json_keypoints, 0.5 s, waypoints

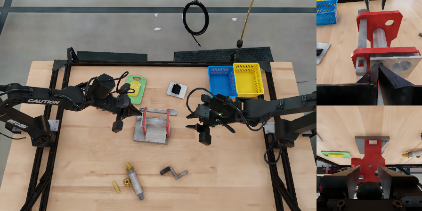R 44 -103 116, 9 76 -64, -99 11 0, 33. L 71 84 128, -9 -84 -53, -99 11 -1, 0. Camera -297 2 1028, 41 1 -91, 1 -100 -1
{"right": {"points": [33.5, -195.0, 193.1, 70.0, -106.3, 116.3, 17.7, -100.6, 116.0]}, "left": {"points": [82.4, 185.2, 192.0, 61.4, 85.4, 128.0, 81.3, 83.1, 128.2]}}

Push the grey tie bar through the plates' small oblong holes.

{"right": {"points": [32.8, -167.0, 166.4, 68.9, -78.2, 89.6, 17.4, -72.5, 89.6]}, "left": {"points": [81.9, 184.3, 193.0, 60.7, 84.8, 128.5, 80.5, 82.4, 128.7]}}
